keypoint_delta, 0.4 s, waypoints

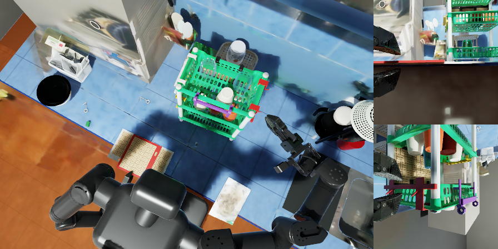R 349 1007 315, -61 1 79, -1 -100 1, 25. L -312 1429 117, 41 0 91, -1 100 0, 27. Camera 1435, 0 96 27, 100 0 0

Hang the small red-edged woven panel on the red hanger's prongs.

R500500500500505500500496500 L501500501500471500499526500
